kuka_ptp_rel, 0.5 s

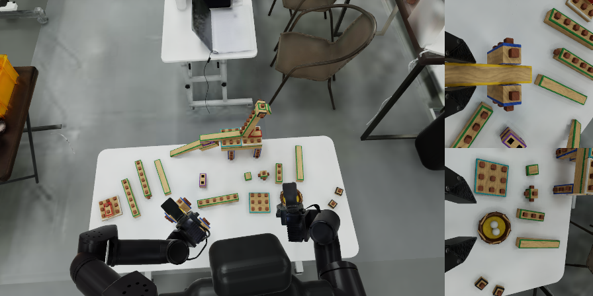R joints 9 -11 -4 -134 -73 89 -70, 352 -232 227, 49 -16 -86, -3 -99 16, 47. L joints -52 46 -109 -118 113 -48 74, 352 183 142, 39 17 -91, 64 -76 13, 31. Camera 7 38 1464, 45 -2 -89, -7 -100 -1

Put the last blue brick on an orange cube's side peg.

R: PTP_REL {A1 1.24, A2 -7.52, A3 -7.69, A4 7.39, A5 -29.60, A6 -6.63, A7 -13.56}
R: GRIP(47.2)
L: PTP_REL {A1 0.52, A2 3.45, A3 -8.45, A4 2.81, A5 -10.80, A6 3.26, A7 -0.85}
L: GRIP(0.0)
